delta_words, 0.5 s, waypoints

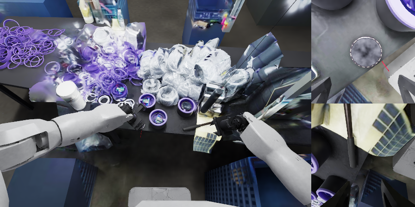R 342 818 306, -25 95 19, 27 26 -93, 40. L -108 888 374, 16 97 17, 73 0 -68, 89. Base. Head 0 60. Camera 977, 2 87 49, 100 -2 0

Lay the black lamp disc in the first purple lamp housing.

R right 0 close 1 L right 19 down 29 away 16 cw 2 tipleft 1 B500500500
